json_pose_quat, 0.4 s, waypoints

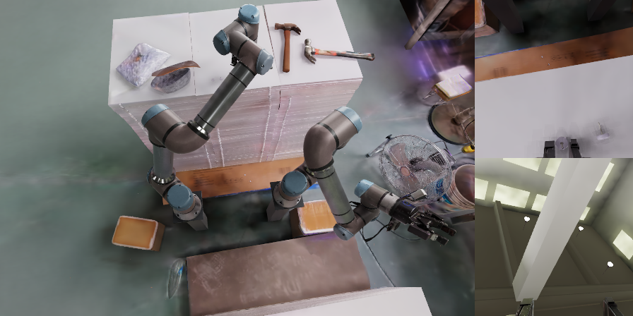R -333 -644 1205, -72 -50 47, 35 -86 -38, 62. L 474 -97 1117, 0 1 -100, 17 99 1, 15. Camera -340 44 2097, 38 -5 -92, -12 -99 0
{"right": {"position": [-0.333, -0.644, 1.205], "rotation": [0.068, 0.444, 0.259, -0.855], "gripper": 0.062}, "left": {"position": [0.474, -0.097, 1.117], "rotation": [0.000, 0.086, 0.996, 0.004], "gripper": 0.015}}

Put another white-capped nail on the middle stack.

{"right": {"position": [-0.332, -0.644, 1.205], "rotation": [0.068, 0.445, 0.260, -0.854]}, "left": {"position": [0.433, -0.097, 1.151], "rotation": [0.038, 0.086, 0.996, 0.013], "gripper": 0.014}}
